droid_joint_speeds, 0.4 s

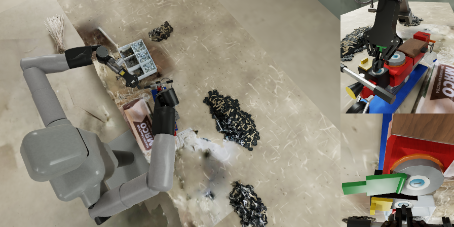R joints 114 8 -116 -65 -97 -43 -44, 496 111 141, 9 48 -87, -99 17 0, 7. L joints -109 86 123 -100 -68 0 -55, 412 224 119, 29 -85 -43, -95 -33 1, 0. Camera 336 -203 1046, 15 20 -97, 83 -56 1

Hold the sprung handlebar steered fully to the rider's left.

[0.00, 0.00, 0.00, 0.00, 0.00, 0.00, 0.00, 1.00, -0.20, -0.32, -0.14, 0.29, 0.12, 0.41, -0.33, 1.00]
